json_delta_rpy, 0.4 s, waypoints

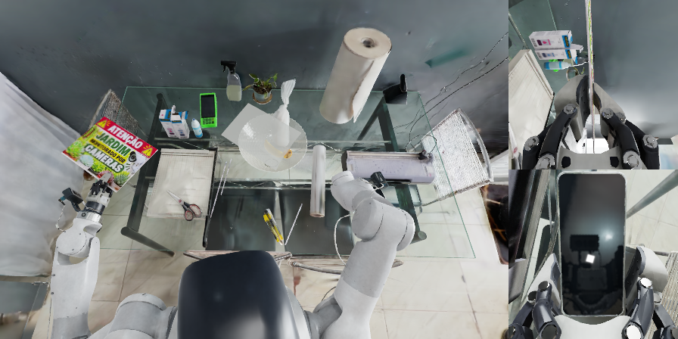R 474 -499 18, 15 -60 -79, -96 -29 4, 81. L 449 496 249, 100 -9 -2, 2 -1 100, 2. Camera 77 -32 1069, 45 1 -90, 3 -100 0

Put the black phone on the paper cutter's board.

{"right": {"position": {"x": -20.2, "y": 19.5, "z": 62.3}, "rotation": {"roll": -0.1, "pitch": 0.1, "yaw": 3.0}, "grip": 0.32}, "left": {"rotation": {"roll": -0.1, "pitch": 0.0, "yaw": 0.0}, "grip": 0.00}}
